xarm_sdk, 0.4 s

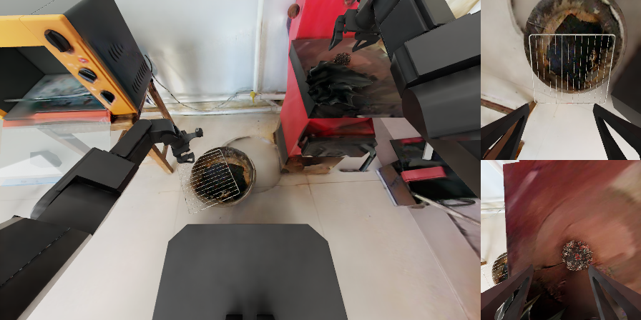R 809 -321 646, 42 1 -91, -5 -100 -4, 79. L 584 254 334, 9 -18 -98, -91 -41 -1, 90. Base. Camera 219 26 898, 50 0 -86, 0 -100 0
right.set_servo_cartesian([808.9, -321.5, 646.5, -177.5, -24.9, -4.2])
right.set_gripper_position(670)
left.set_servo_cartesian([583.6, 254.1, 334.3, -179.7, -11.8, -65.9])
left.set_gripper_position(763)
base.move(0.0, 0.0, 0.0)

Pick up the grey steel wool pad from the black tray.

right.set_servo_cartesian([815.5, -335.0, 637.2, -178.8, -24.3, -4.1])
right.set_gripper_position(678)
left.set_servo_cartesian([583.6, 254.0, 334.4, -179.7, -11.8, -65.9])
